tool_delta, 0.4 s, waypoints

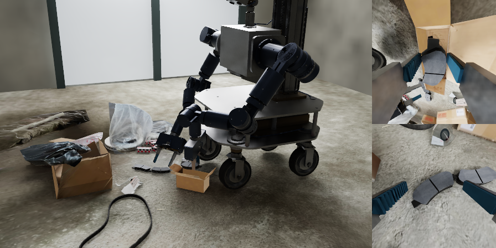R -129 894 1838, -38 71 -59, -85 -1 53, 92. L 48 809 1640, 3 98 22, -42 21 -88, 43. Camera 944, 0 34 94, 100 0 0

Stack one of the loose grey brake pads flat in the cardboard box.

R501500500500500500500 L506496503502500497457
